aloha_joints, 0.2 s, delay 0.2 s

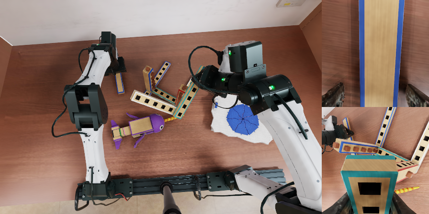R joints 13 78 80 -53 -19 40, 330 -109 277, 49 45 -74, -16 -79 -59, 31. L joints -4 144 123 -54 -4 -12, 546 226 15, 25 5 -97, 16 -99 0, 58. Camera 72 31 786, 32 -2 -95, -7 -100 0
[-0.063, 2.516, 2.144, -0.937, -0.062, -0.218, 0.60, 0.226, 1.354, 1.390, -0.928, -0.338, 0.701, 0.32]

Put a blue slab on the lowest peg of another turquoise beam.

[-0.068, 2.515, 2.143, -0.936, -0.061, -0.213, 0.57, 0.226, 1.354, 1.390, -0.927, -0.339, 0.701, 0.00]
